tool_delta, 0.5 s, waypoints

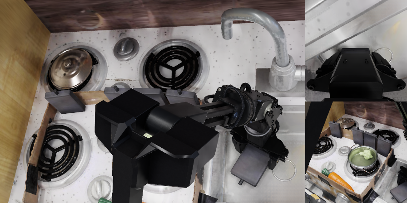R -19 748 261, -6 99 -9, 82 0 -58, 52. Camera 705, -23 87 44, 97 26 0

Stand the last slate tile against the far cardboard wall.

R500498505500500499494
